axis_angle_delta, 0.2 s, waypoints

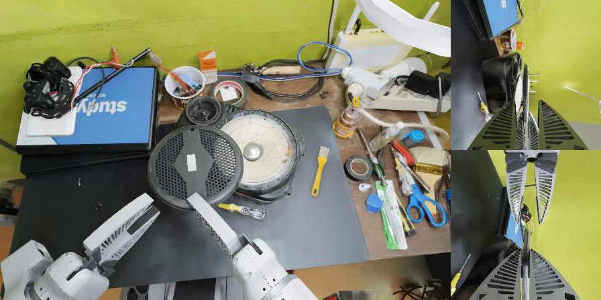R 483 -23 171, 74 66 -12, 15 2 99, 12. L 469 61 178, 78 -61 -13, 14 -3 99, 44. Camera 363 -97 652, 42 6 -91, 4 -100 -4

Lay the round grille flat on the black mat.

right position: 0.0 0.2 0.2; rotation: 0.31 -0.62 0.72 0.4; gripper: 0.5
left rotation: -0.93 0.20 -0.31 0.1; gripper: 4.5
